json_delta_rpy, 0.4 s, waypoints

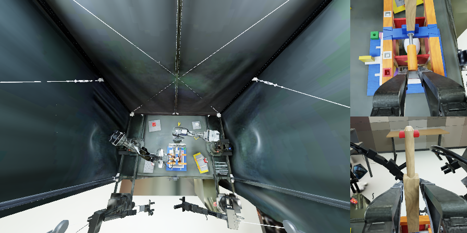R -130 -15 323, -100 0 2, 0 100 -2, 21. L -138 61 196, -2 -73 -68, -100 2 0, 13. Camera -180 15 1234, 43 -1 -90, 1 -100 1

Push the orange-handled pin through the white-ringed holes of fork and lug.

{"right": {"position": {"x": 0.0, "y": 0.1, "z": 0.4}, "rotation": {"roll": 0.0, "pitch": 0.1, "yaw": 0.0}, "grip": 0.11}, "left": {"position": {"x": 0.2, "y": -3.7, "z": 1.8}, "rotation": {"roll": -0.4, "pitch": -0.1, "yaw": -0.2}, "grip": 0.00}}
